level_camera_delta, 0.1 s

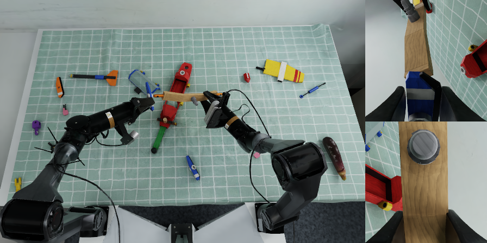R 83 793 396, -60 17 78, 30 -86 42, 30. L -108 715 335, 76 37 54, -45 89 2, 26. Camera 928, 0 93 36, 100 0 0

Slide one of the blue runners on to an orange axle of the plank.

R500500500500500500487 L501498500500499500497
